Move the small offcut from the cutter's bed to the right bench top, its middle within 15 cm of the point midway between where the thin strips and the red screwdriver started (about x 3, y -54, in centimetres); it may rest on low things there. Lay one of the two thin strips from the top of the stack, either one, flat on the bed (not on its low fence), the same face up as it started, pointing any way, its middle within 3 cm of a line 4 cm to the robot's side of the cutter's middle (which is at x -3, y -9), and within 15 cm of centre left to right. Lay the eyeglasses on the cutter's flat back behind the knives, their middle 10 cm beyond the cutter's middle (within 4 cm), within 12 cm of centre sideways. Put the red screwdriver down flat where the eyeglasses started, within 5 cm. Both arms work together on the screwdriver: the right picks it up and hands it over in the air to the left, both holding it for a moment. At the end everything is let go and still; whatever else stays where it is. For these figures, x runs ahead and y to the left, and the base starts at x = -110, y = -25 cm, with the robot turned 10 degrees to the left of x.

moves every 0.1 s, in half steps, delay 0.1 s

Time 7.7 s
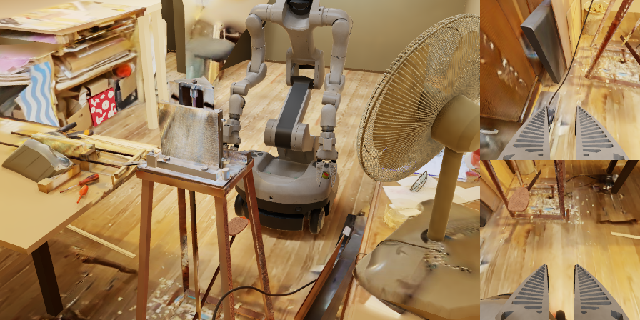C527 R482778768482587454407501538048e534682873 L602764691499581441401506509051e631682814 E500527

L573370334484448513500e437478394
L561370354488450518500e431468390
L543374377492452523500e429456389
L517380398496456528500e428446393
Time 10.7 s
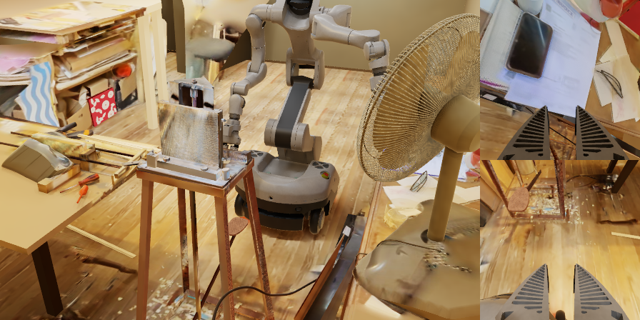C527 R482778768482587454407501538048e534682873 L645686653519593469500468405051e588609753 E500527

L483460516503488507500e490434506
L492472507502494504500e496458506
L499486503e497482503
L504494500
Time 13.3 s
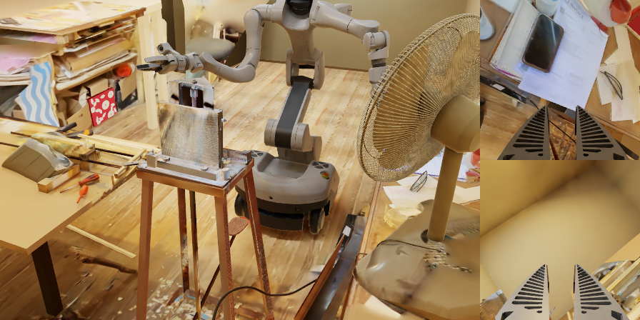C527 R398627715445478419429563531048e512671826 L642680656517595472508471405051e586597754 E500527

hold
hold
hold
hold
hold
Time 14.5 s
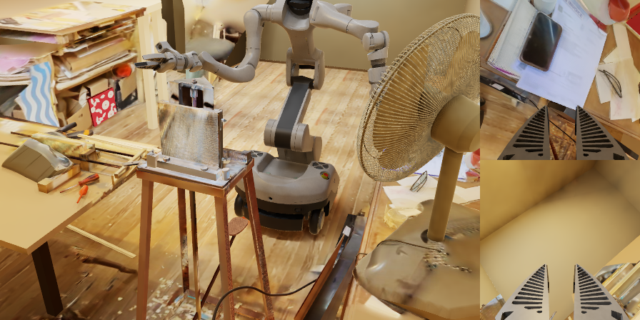C527 R396626714445477420429563531048e512671823 L641680653517595472507471405051e585597751 E500527

B520506494
B521506494
B521506494
B521506494
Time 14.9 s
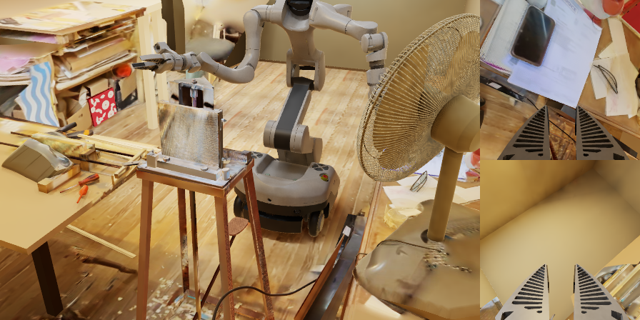C527 R394626712444477421429563532048e511671820 L638680649516595472506471405051e583597747 E500527

B521506494
B521506493
B520506494
B520506494
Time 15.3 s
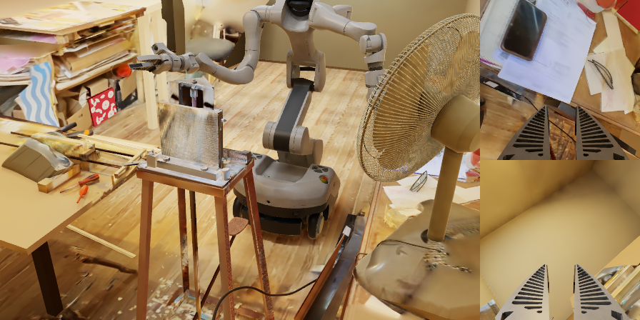C527 R392626709443477421430563533048e510671815 L634680642516595472505471405051e581597742 E500527

B520506494
B520506494
B521506494
B521506494
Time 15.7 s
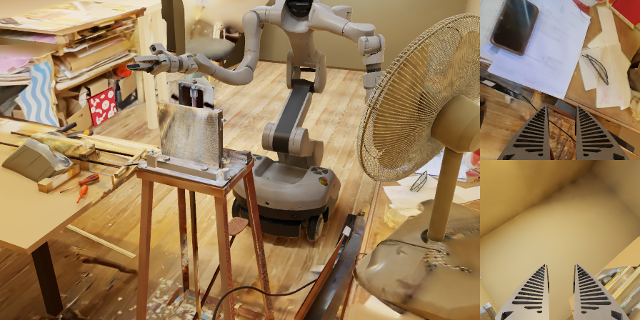C527 R389626707442477422430563534048e509671811 L631680637516595472504471404051e579597737 E500527

B521506494
B521506493
B521506493
B521506494
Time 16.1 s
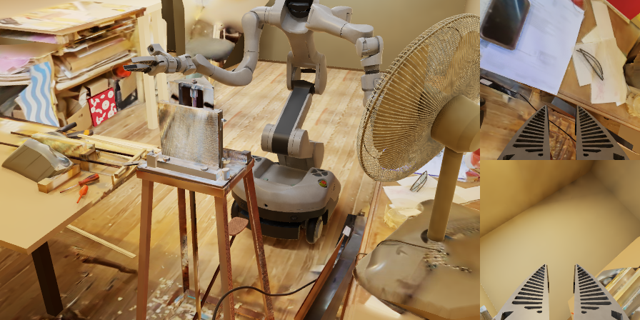C527 R387626705441477423431563535048e507671807 L628680631515595471502471404051e577597732 E500527

B520506494
B520506494
B520506494
B521506494
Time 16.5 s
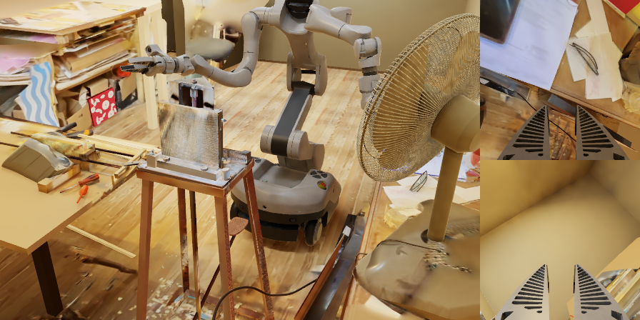C527 R385626702440477423431563536048e506671804 L625680626515595471501471404051e575597728 E500527

B521506494
B521506494
B521506494
B520506494
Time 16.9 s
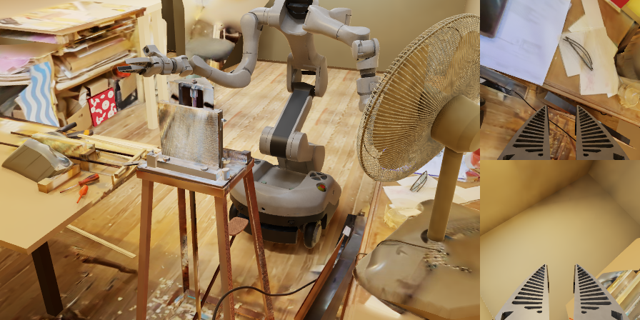C527 R382626700439477424432563536048e505671800 L621680620515595471500471404051e573597722 E500527

B520506494
B520506494
B521506493
B521506493
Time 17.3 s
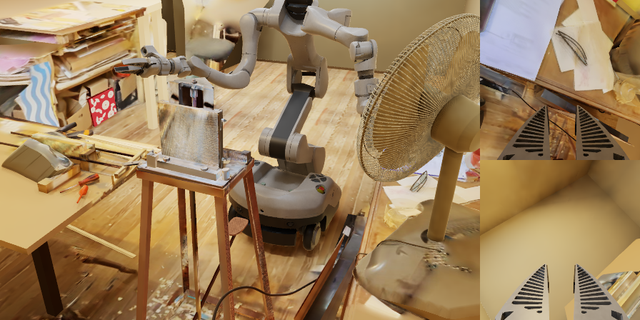C527 R379626697438477425432563537048e504671796 L617680615514595471499471404051e571597718 E500527

B521506494
B521506494
B520506494
B520506494
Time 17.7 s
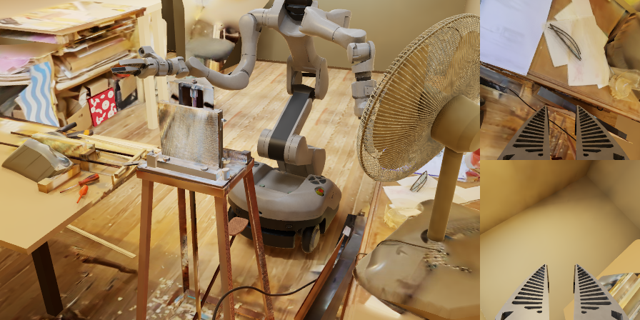C527 R377626695437477426433563538048e502671792 L614680610514595471498471404051e568597713 E500527

B520506494
B521506494
B521506494
B521506494
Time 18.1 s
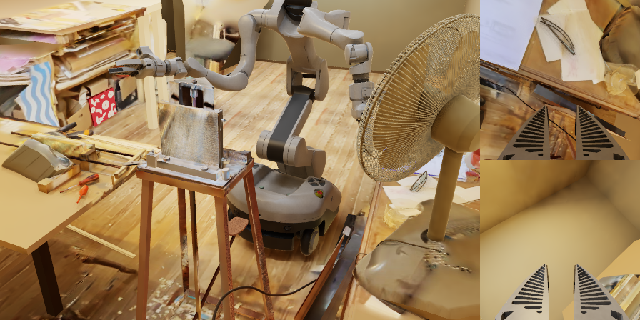C527 R374626693436477427433563539048e501671788 L610680604513595470496471404051e566597708 E500527

B521506494
B520506494
B520506494
B520506494
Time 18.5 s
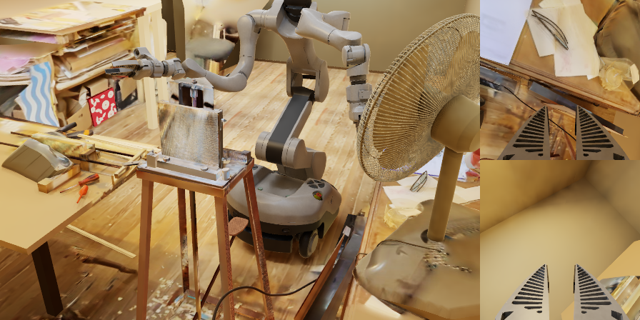C527 R372626690435477427433563540048e499671784 L606680599513595470495471405051e563597704 E500527

B520506493
B521506493
B521507494
B521507494
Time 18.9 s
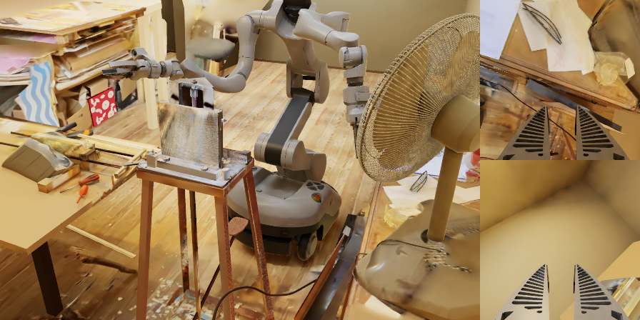C527 R369626688434477428434563541048e498671780 L602680594513595470494471405051e561597699 E500527

B521507494
B520506494
B520506494
B520506494
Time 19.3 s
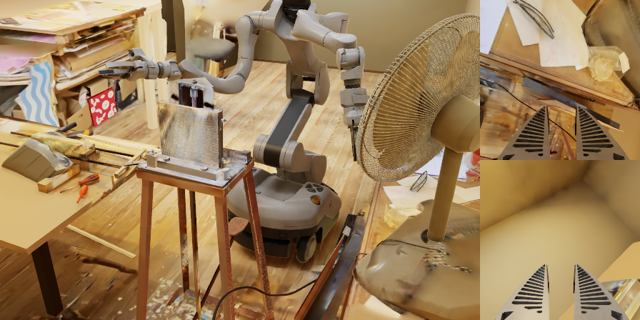C527 R367626686433477429434563541048e497671777 L599680589512595470493471405051e559597695 E500527

B520506494
B521506494
B521506494
B521506494
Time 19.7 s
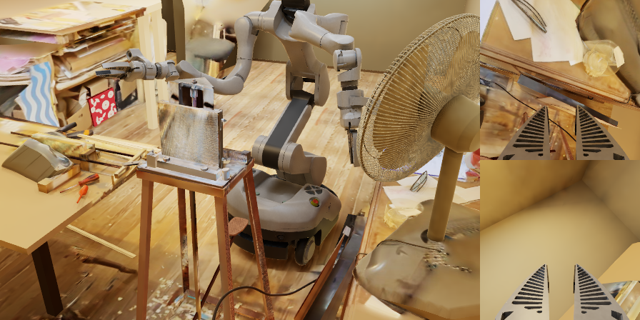C527 R364626684432477430435563542048e495671773 L595680584512595470492471405051e556597690 E500527

B521506494
B520506494
B520506494
B520506493
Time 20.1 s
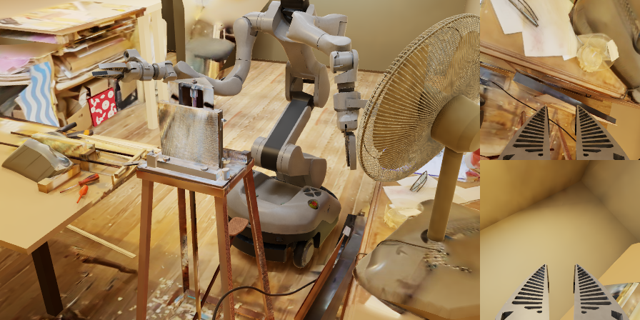C527 R361626682431477431436563543048e493671769 L591680579512595470490471405051e553597685 E500527

B520506494
B520506494
B520506494
B521506494
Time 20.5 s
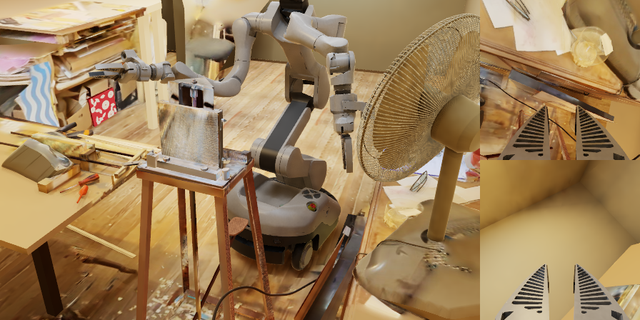C527 R358626680431477432436563544048e492671765 L586680574511595470489471405051e550597681 E500527

B521506494
B521507494
B521507493
B520507493
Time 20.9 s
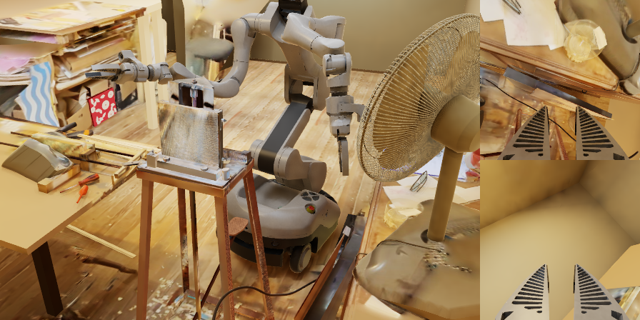C527 R355626677430477433437563545048e490671761 L582680569511595469488471405051e548597676 E500527

B520506494
B515505496
B511504498
B506503499
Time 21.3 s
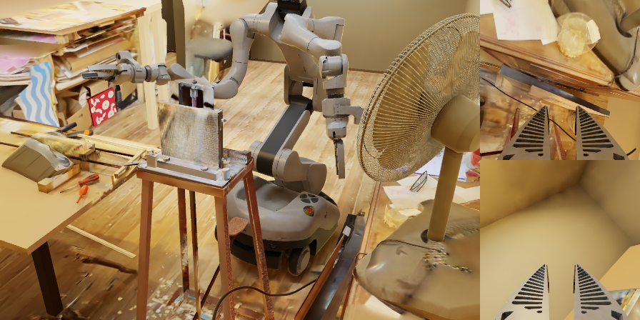C527 R353626675429477433437563545048e489671758 L579680565511595469487471405051e545597673 E500527

hold
hold
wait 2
L510502500500496500500e502498499
L541508503503488498500e512494489
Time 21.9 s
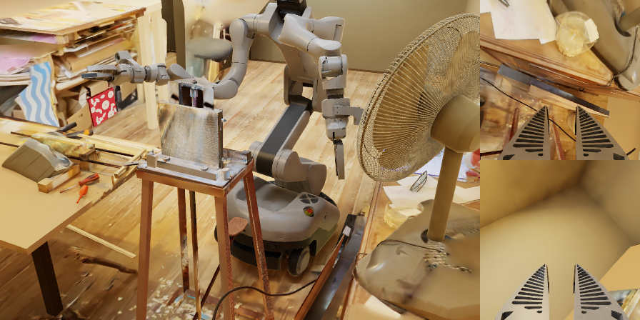C527 R353626675429477433437563545048e488671757 L579680564511595469488471405051e546597671 E500527

L582514509506476498500e528488478
L616516512506466498500e543480468
L640520523511458498500e556474461
L653518531511454498500e570470457
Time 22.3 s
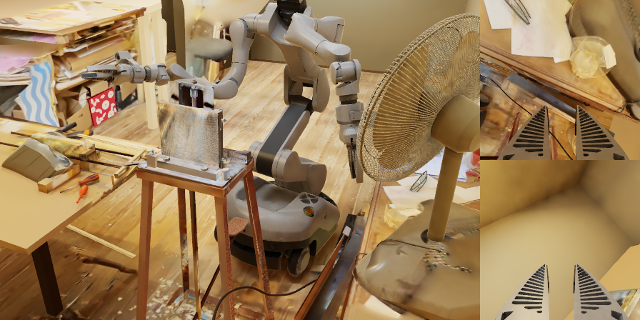C527 R353626675429477433437563545048e488671757 L597685567518596477505476403051e551595667 E500527

L656518543509450499500e578468458
L652518551507448500500e583470462
L641514553507450500500e588472466
L628514555507452500500e590476472
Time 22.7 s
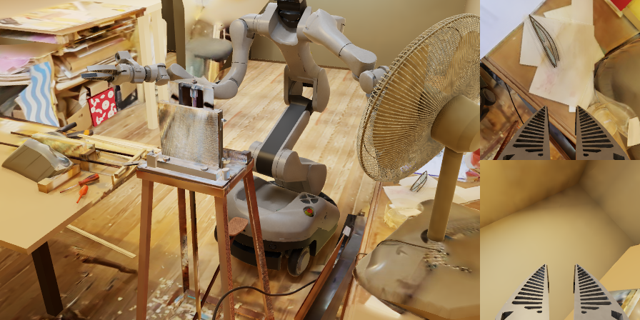C527 R353626675429477433437563545048e488671757 L632691579526596495541484410051e568589658 E500527

L612510554506454501500e587478479
L594508552504460502500e577482485
L573506546502466503500e565486492
L551504535502476503500e548490496
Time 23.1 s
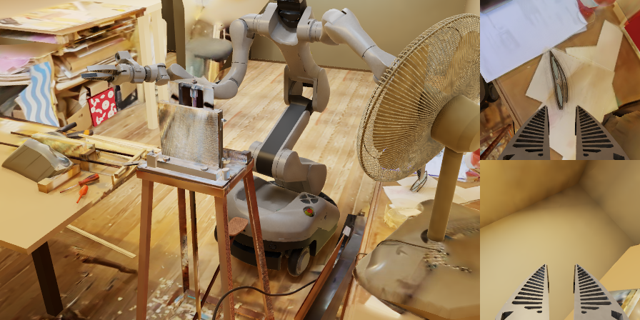C527 R353626675429477433437563545048e488671757 L652694590526596506564488425051e582586655 E500527

L528500519501486502500e530492498
L509498506498494501500e513494501
hold
L496498498
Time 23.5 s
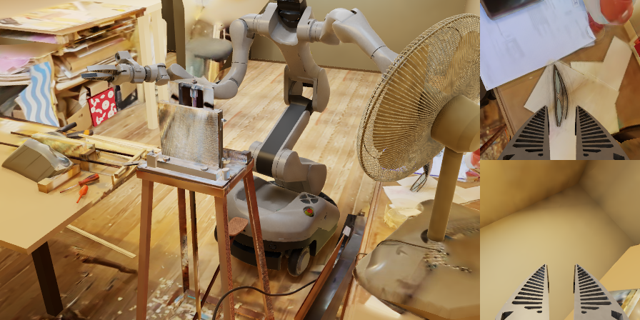C527 R353626675429477433437563545048e488671757 L656695593525596508569488429051e587585654 E500527

L494498495
L494498495
L495498493
L498498497
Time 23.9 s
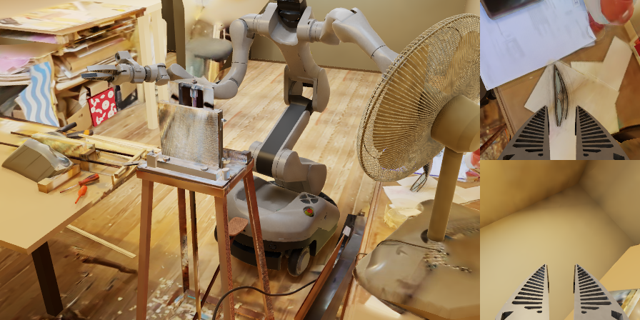C527 R353626675429477433437563545048e488671757 L656694593525597508569488429051e587585654 E500527

hold
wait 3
L503514498502498499500e505522497
L508544497506496498500e514564488
L517574507511494495500e523598487
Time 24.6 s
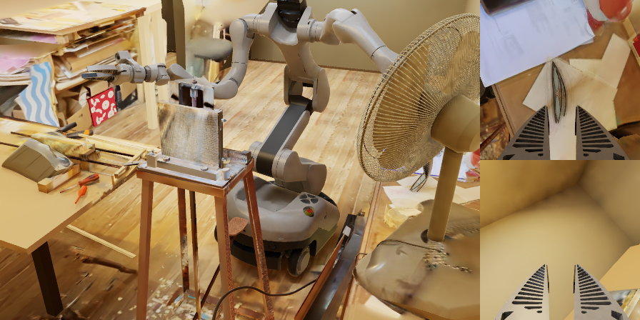C527 R353626675429477433437563545048e488671757 L655696591524597507569488429051e587587654 E500527

L525566515510494493500e522586492
L524534517507496495500e510544498
L515512514
L507504510
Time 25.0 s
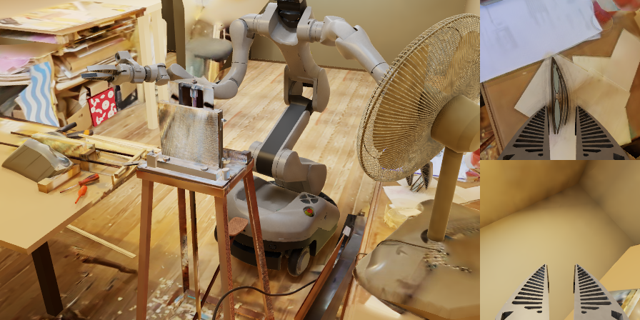C527 R353626675429477433437563545048e488671757 L657705591526596512571489430051e590600652 E500527

L505504507
L505504507
L504504509
L503502508
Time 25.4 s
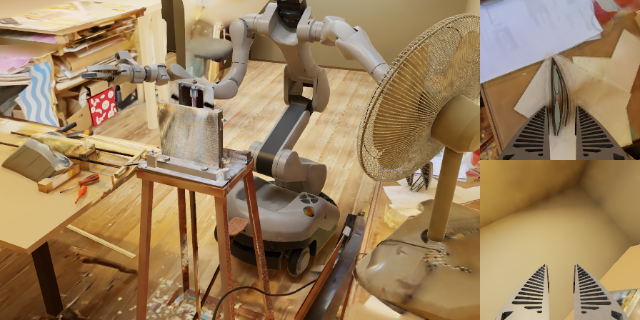C527 R353626675429477433437563545048e488671757 L657705592526596512571490430051e591600652 E500527

L502500503
hold
L501500502500500500495
L502500503500500500495
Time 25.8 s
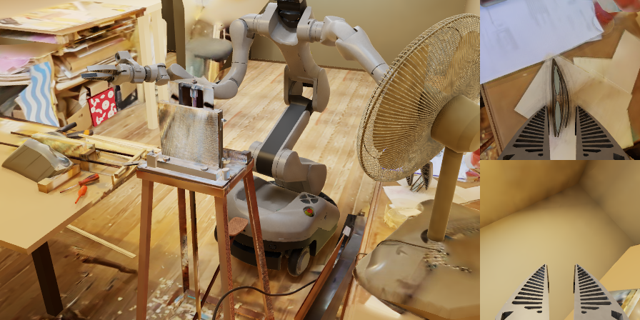C527 R353626675429477433437563545048e488671757 L658706592526596513571490430049e591601652 E500527

L503498501500500500495
L499496496499502498495
L501498497500502500495
L499498498500500500495
